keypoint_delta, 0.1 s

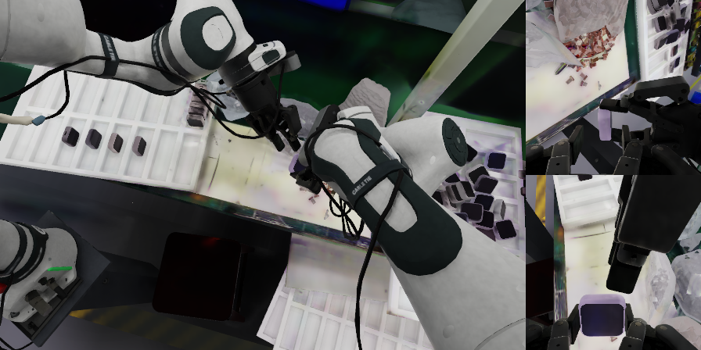R 84 688 267, -50 84 23, 43 1 90, 49. L 54 651 301, 49 70 -52, 65 -69 -31, 46. Camera 853, 0 94 34, 100 0 0

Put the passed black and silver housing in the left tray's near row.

R500502501517500539483499466 L501501500501499499495504502
